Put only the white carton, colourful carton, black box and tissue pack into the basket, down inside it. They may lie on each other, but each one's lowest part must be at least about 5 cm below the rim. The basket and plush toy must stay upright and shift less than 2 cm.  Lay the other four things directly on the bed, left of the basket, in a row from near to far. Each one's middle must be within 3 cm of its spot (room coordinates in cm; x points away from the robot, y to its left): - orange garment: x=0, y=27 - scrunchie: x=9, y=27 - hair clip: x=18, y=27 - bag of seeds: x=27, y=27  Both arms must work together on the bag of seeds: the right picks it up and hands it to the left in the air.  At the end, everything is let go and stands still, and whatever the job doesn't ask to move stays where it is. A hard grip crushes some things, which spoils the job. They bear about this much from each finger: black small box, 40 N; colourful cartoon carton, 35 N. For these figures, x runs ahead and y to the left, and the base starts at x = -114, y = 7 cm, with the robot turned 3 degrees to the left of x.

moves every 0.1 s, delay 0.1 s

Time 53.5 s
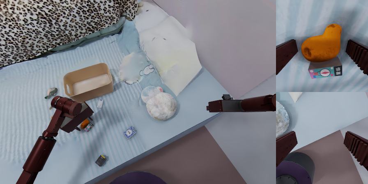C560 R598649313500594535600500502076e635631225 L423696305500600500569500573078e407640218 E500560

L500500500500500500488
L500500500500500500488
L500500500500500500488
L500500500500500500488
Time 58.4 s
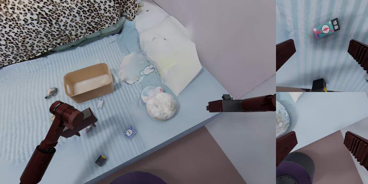C560 R598649313500594535600500502076e635631225 L439685294499600500581501558086e412640213 E500560

L564498498500497499500
L563498498500497499500
L563499498500496500500e523493516
L564499498500497500500e519492520
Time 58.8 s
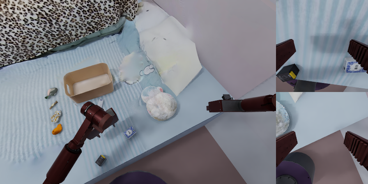C560 R598649313500594535600500502076e635631225 L466684293500600499577500564086e427638217 E500560

L556498499500498500500
L550498499
L538499499500499500500e511493516
L527499500e501495518
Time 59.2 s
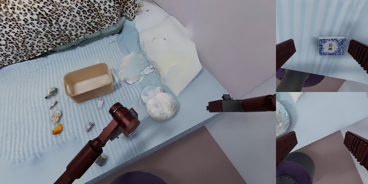C560 R598649313500594535600500501076e635631225 L489684292501600499576500565086e435635223 E500560

L513499501
L503500500
hold
hold
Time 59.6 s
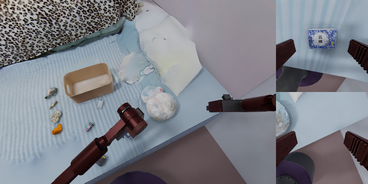C560 R598649313500594535600500502076e635631225 L491684293500600500576501565086e435634226 E500560

L500511501500498500500
L500523501
L500525500e484502507
L500522500e480502511
L499516500500500500494
